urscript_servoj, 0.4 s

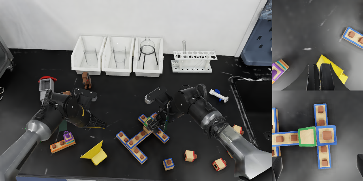R joints 29 114 -96 9 59 -17, 396 -46 138, 27 26 -93, 70 -72 0, 87. L joints -13 94 -74 -3 58 5, 355 208 152, 31 -11 -94, -28 -96 2, 0. Camera -1 24 766, 65 3 -76, 5 -100 0
servoj([0.4976, 1.9846, -1.6827, 0.1553, 1.0305, -0.2970]) # right
rq_move(28) # right
servoj([-0.2219, 1.6400, -1.2893, -0.0575, 1.0192, 0.0788]) # left
rq_move(255) # left

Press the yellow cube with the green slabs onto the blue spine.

servoj([0.4697, 1.9507, -1.6659, 0.1349, 1.0703, -0.2695]) # right
rq_move(27) # right
servoj([-0.2793, 1.6797, -1.3088, -0.0376, 1.0362, 0.0431]) # left
